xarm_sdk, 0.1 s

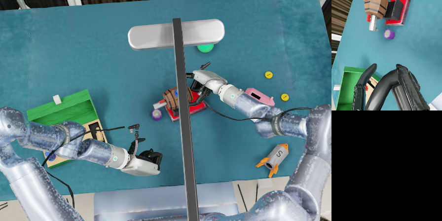R 449 -79 102, -26 84 -48, 95 30 1, 63, tips -13 87 128, -24 138 147, -25 78 85, -39 80 71, -56 81 63. L 285 53 133, 72 1 -69, -61 -46 -64, 37, tips 33 90 124, 54 124 141, 40 78 77, 54 79 64, 69 81 54. Camera -60 29 1331, 35 -3 -94, -9 -100 0
right.set_servo_cartesian([448.5, -78.7, 101.9, 178.9, -61.4, 108.5])
right.set_gripper_position(519)
right.move_thumb(-12.6, 87.2, 128.2)
right.move_index(-23.9, 138.3, 146.7)
right.move_middle(-24.5, 78.0, 84.7)
right.move_ring(-39.0, 79.9, 70.7)
right.move_little(-56.3, 80.7, 62.9)
left.set_servo_cartesian([284.6, 53.1, 132.9, -136.9, -19.2, -69.9])
left.set_gripper_position(298)
left.move_thumb(32.9, 90.1, 124.2)
left.move_index(54.1, 123.8, 141.0)
left.move_middle(40.0, 78.0, 77.0)
left.move_ring(53.9, 78.9, 64.4)
left.move_little(69.1, 81.3, 53.7)

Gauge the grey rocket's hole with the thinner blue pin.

right.set_servo_cartesian([448.5, -80.7, 99.9, 179.3, -61.1, 108.1])
right.set_gripper_position(134)
right.move_thumb(-12.8, 86.6, 128.9)
right.move_middle(-24.5, 78.0, 84.6)
left.set_servo_cartesian([269.4, 84.1, 127.7, -142.2, -20.7, -59.6])
left.set_gripper_position(266)
left.move_middle(39.9, 78.1, 76.8)
